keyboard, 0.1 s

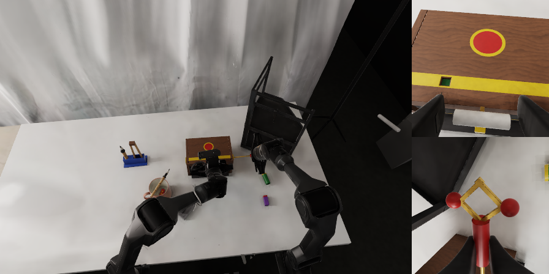R 194 938 547, -10 90 42, 10 43 -90, 13. L 4 935 511, -11 65 75, 99 0 15, 70. Camera 1057, -1 82 57, 100 1 0

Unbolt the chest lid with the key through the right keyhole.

R> f1 s3 k1 x13
